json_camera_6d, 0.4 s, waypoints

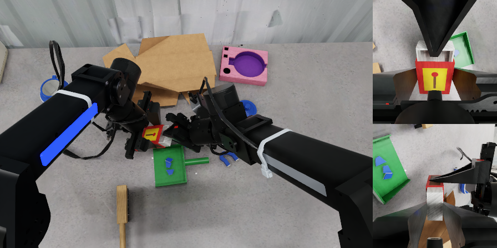R -41 29 635, -75 10 65, -62 -44 -65, 23. L -77 32 664, 40 44 80, -21 90 -39, 52. Camera 740, 1 -39 -92
{"right": {"position": [-0.041, 0.029, 0.635], "rotation": [-0.227, 0.891, -0.393, -0.621, -0.443, -0.647], "gripper": 0.023}, "left": {"position": [-0.077, 0.032, 0.664], "rotation": [0.893, 0.011, -0.450, -0.207, 0.897, -0.390], "gripper": 0.052}}

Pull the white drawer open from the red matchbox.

{"right": {"position": [-0.022, 0.027, 0.618], "rotation": [-0.225, 0.892, -0.393, -0.619, -0.442, -0.649], "gripper": 0.017}, "left": {"position": [-0.077, 0.032, 0.664], "rotation": [0.891, 0.012, -0.454, -0.210, 0.897, -0.389], "gripper": 0.045}}
